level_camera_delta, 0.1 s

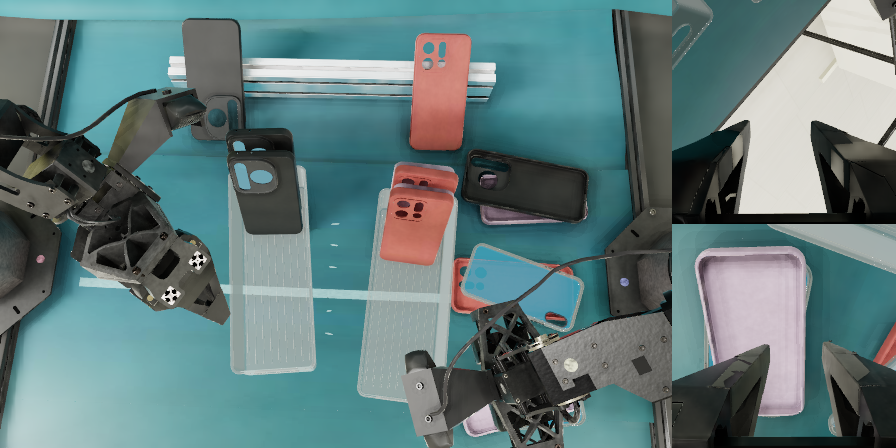R 172 709 24, 0 100 0, -22 0 97, 29. L -122 509 82, 57 72 -40, 61 -69 -39, 33. Camera 790, -2 96 28, 100 2 0

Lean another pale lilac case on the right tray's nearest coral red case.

R502510503500500499501 L500500500500500500501
